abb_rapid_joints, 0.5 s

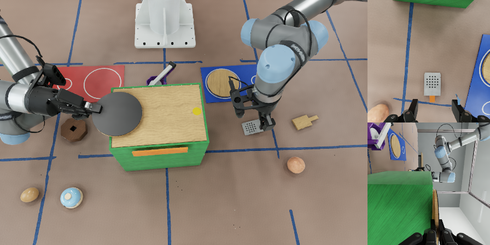R joints 45 -54 50 51 108 -61, 542 -182 242, 23 97 0, 0 0 100, 8. L joints -43 -121 -95 -81 -112 30, 510 314 93, -3 21 -98, -99 -13 0, 70. Camera 844 2 810, -41 7 -91, 6 100 4
T_ROB_R: MoveAbsJ [44.8,-54.5,49.6,51.2,107.8,-60.7], vmax, fine, tool0;
T_ROB_R: g_MoveTo 7.8;
T_ROB_L: MoveAbsJ [-43.5,-120.8,-94.7,-80.5,-112.2,29.8], vmax, fine, tool0;
T_ROB_L: g_MoveTo 70.0;

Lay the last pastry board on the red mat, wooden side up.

T_ROB_R: MoveAbsJ [50.3,-65.7,61.0,50.9,111.6,-51.9], vmax, fine, tool0;
T_ROB_R: g_MoveTo 0.1;
T_ROB_L: g_MoveTo 70.4;
